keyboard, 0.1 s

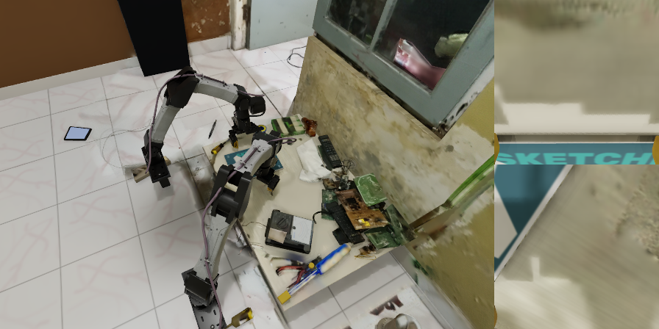R 45 883 581, -12 99 4, 86 12 -50, 94. L -1 911 811, 11 96 -25, 94 -2 35, 87. Camera 938, 0 80 60, 100 0 0

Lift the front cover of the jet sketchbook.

L> a1 f2
